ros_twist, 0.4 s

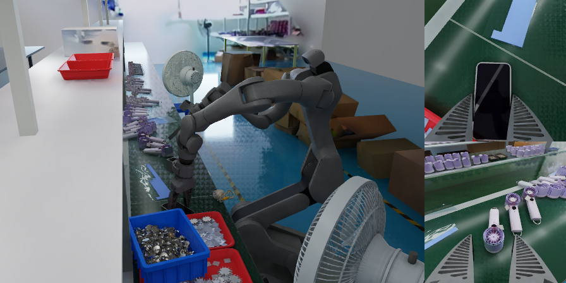R 479 -419 130, 68 -19 -70, -27 -96 0, 83. L 410 196 19, 16 -18 -97, -75 -67 0, 74. Base. Camera 286 1575 816, -1 -94 -34, -100 1 0

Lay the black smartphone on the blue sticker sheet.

right_twist: {linear: {x: 0.000, y: 0.001, z: 0.000}, angular: {x: 0.00, y: 0.00, z: 0.00}}
right_gripper: {position: 0.084}
left_twist: {linear: {x: 0.011, y: -0.049, z: 0.068}, angular: {x: -0.01, y: 0.01, z: 0.01}}
left_gripper: {position: 0.066}
cmd_vel: {linear: {x: 0.000, y: 0.000}, angular: {z: 0.000}}
